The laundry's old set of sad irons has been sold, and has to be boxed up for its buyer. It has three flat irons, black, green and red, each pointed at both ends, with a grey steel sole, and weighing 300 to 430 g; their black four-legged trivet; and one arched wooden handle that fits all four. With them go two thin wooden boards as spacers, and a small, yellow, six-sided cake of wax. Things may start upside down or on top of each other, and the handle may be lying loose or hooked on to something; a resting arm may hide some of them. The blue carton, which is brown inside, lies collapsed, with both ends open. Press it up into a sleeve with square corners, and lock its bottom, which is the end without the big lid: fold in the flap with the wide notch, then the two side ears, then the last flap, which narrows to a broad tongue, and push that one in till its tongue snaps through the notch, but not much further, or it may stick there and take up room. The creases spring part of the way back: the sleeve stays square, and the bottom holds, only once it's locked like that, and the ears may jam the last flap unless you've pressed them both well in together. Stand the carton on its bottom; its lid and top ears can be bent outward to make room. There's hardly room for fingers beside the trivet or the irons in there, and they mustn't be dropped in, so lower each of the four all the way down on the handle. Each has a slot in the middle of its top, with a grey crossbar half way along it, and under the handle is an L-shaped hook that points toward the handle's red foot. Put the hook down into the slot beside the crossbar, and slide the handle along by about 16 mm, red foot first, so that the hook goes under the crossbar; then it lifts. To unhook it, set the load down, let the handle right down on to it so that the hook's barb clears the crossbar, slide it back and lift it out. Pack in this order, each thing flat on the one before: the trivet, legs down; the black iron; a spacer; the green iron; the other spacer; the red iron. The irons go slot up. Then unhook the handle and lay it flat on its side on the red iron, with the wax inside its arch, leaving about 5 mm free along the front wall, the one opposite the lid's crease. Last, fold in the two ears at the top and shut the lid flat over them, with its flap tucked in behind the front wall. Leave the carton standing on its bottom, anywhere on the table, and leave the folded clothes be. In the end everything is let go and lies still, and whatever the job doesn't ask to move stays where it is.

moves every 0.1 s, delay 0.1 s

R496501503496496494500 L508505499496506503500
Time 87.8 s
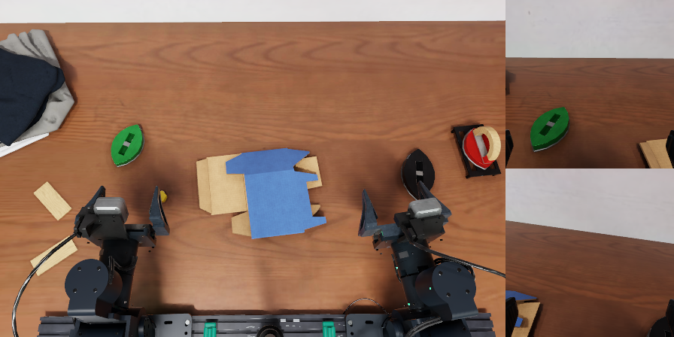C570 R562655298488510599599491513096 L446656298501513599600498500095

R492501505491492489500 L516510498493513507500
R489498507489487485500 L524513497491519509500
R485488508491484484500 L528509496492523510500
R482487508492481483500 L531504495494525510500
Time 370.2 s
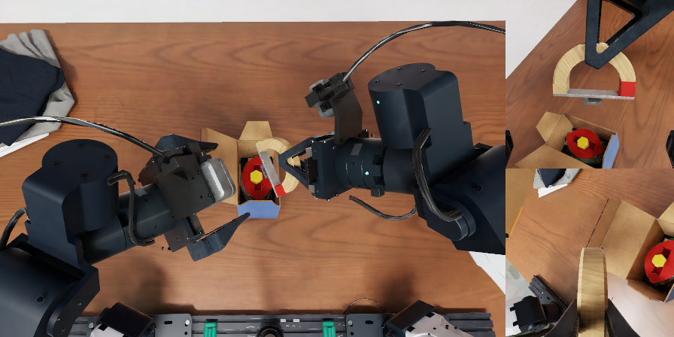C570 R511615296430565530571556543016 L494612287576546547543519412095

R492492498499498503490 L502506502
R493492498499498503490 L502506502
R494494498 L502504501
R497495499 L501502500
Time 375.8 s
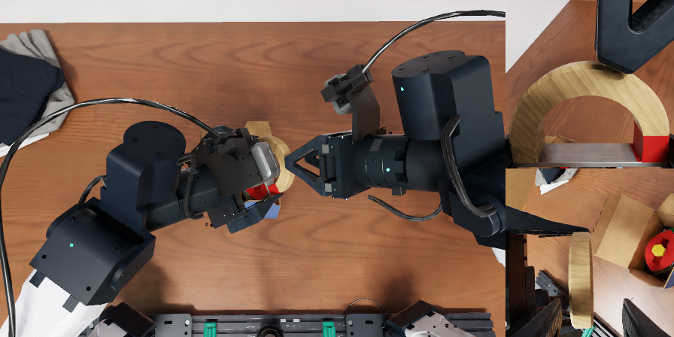C570 R515610293431567527571557540039 L506619294578546543539518410082

R512478491504497504500
R505485494504497504500
R501491494503497503500
R501493495502498503500
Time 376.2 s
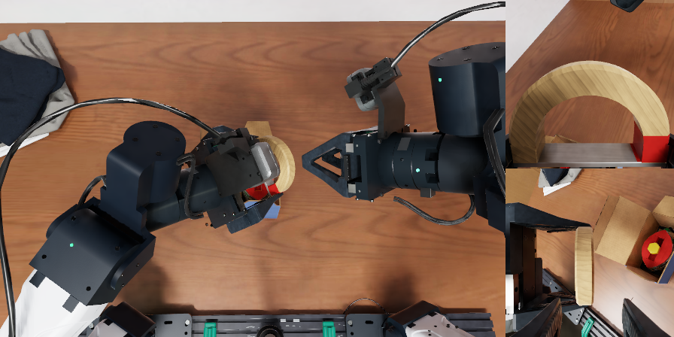C570 R519606292430566528571557542039 L506619294578546543539518410082

R502493495502498503500
R502493495501498503500
R501494496501498503500
R500496497
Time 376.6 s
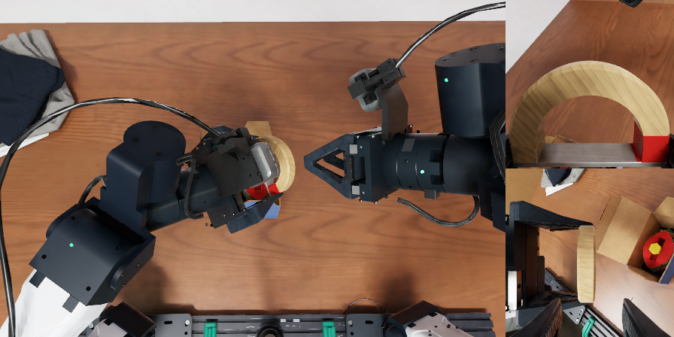C570 R520605291429565528569558543039 L506619294578545543539518410082

R500498499
R500499500
hold
hold
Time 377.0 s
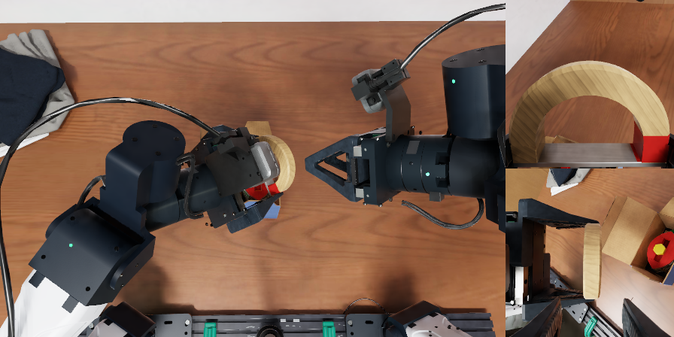C570 R520604290427563527568559544039 L506619294578545543539518410082

hold
R502512499504495495500 L498513506497500507500
R505523498508490491500 L496525512495499515500
R507534496510485488492 L494534518494500520500
R508539497512482486492 L492535521496500522500
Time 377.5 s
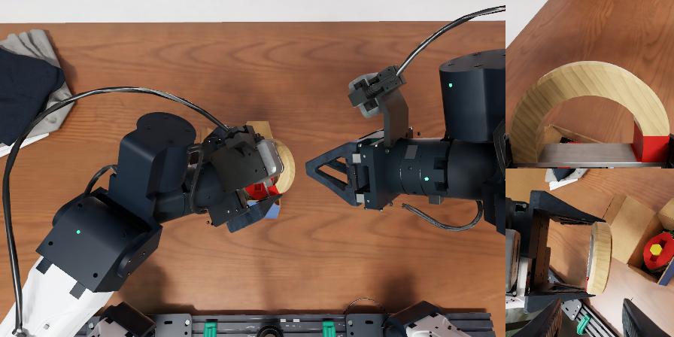C570 R520606290428565526567554551038 L506624295574555538537514408082

R508540497513480486491 L491532521498502523500
R508540496513480486495 L490531522498503523500
R509539496513479487493 L490532522498505523500
R509539496513478487495 L490533522497506523500
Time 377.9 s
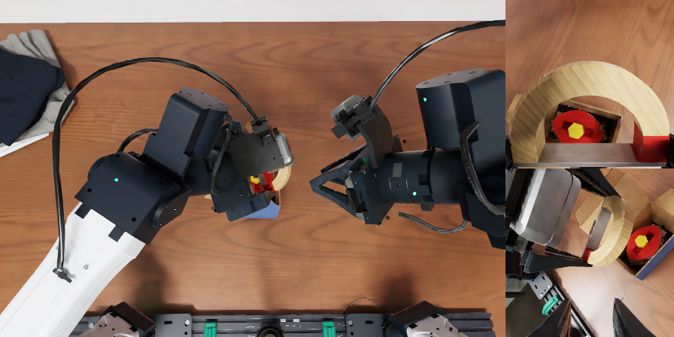C570 R522617288432571519561540568027 L505636300559575529531512406082

R510540497513478488493 L489534521497507522500
R510540496513477488495 L489533521496508522500
R510540495513477489493 L488533520495510521500
R510540495512476489495 L488533521495511521500
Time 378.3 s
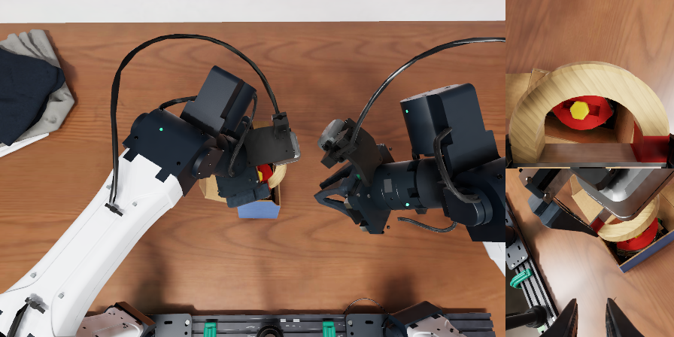C570 R525628287436575513547526584018 L504647304542589516522508403082

R510540495512476490494 L488533520494511520500
R510540495511475490500 L487533519493512519500
R508531496508482492500 L489522515497509513500
R508529497507483493500 L490521512499507509500
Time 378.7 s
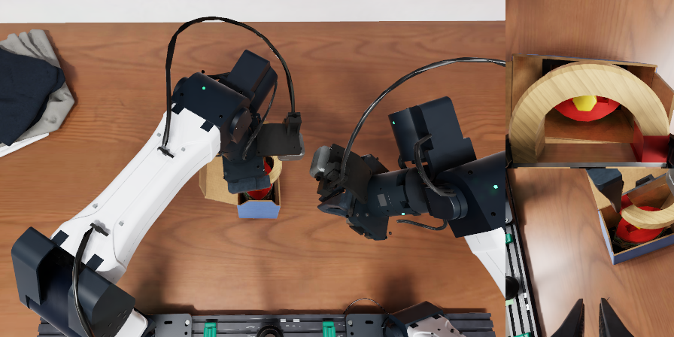C570 R527638285439579508528512595011 L503657309525597503510500401082

R507530497505485494500 L490519508500505507500
R508531496504485493500 L490521507499504507500
R506525497502489494500 L490518504498503506500
R506523498501490495490 L491513503499502504500
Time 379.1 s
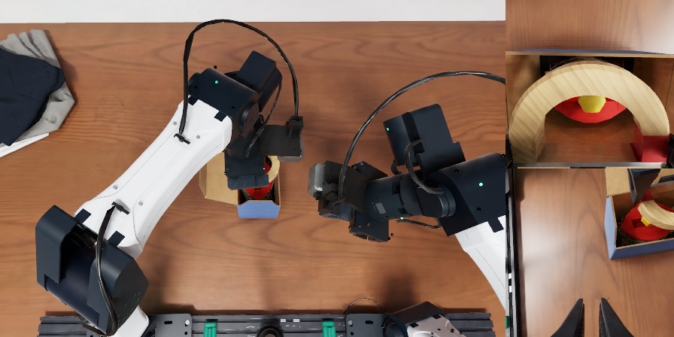C570 R528644284441581504513504599011 L502662310520598500505499400082

R506522498500492496490 L492508503500502503500
R505523497500492496500 L492507503500501503500
R504522497499493496500 L492507503500501503500
R504521496499493496500 L492507503
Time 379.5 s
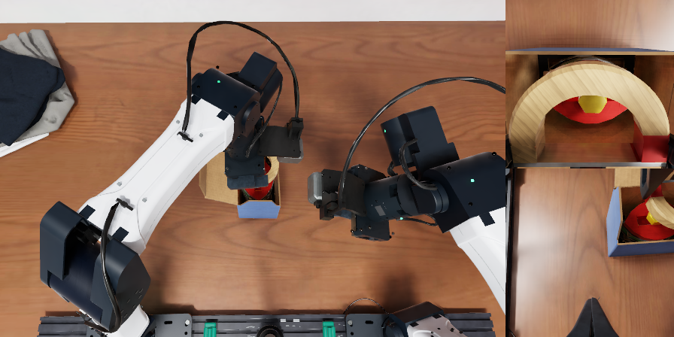C570 R529647284442582503504500600000 L502663311519598500504499400082

R505521496499493496500 L493507502
R505521496499494496500 L495506500
R505518497498496496500 L497505499
R504515497497498496500 L498505498
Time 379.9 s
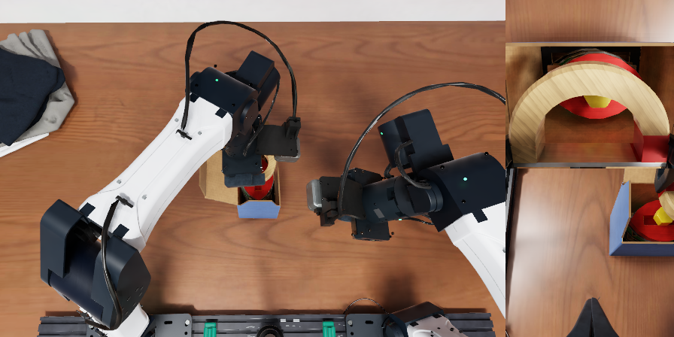C570 R530650284443582501497497600000 L500664312517599500503500400082

R504513498496499496500 L499504498
R504513497496500497500 L499502499
R503512497496500497500
R503512497496500497500
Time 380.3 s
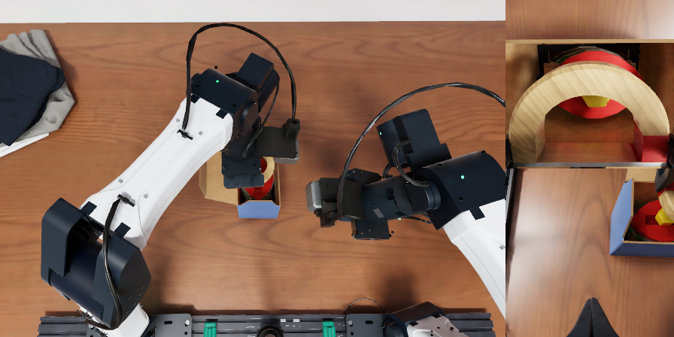C570 R530651284443582500496497600000 L500665311516599500503499400082

R503510498497501497500
R502507498498500498500
R501503499
hold
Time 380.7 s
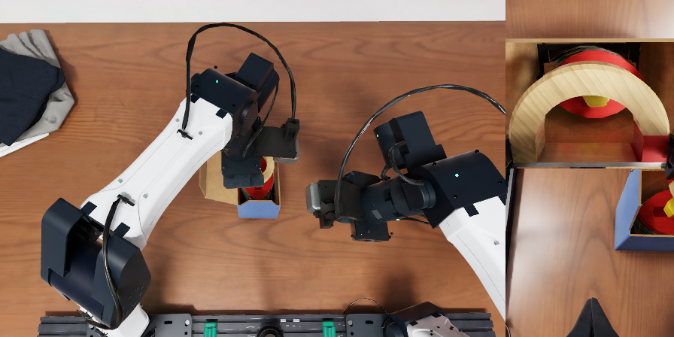C570 R531653283445584498496499600000 L500665311516599500503499400082

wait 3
L498509491498500501500
L496516484497501502500
L495515482497501502500
L501507494502500499500
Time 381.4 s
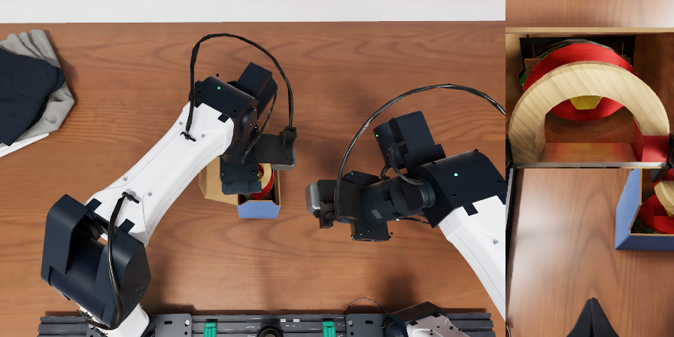C570 R531653283446584498496500600000 L498670308514599495504495400082

L505501505507500497500
L504498504506500498500
L503497502504500499500
L503497501504500499500
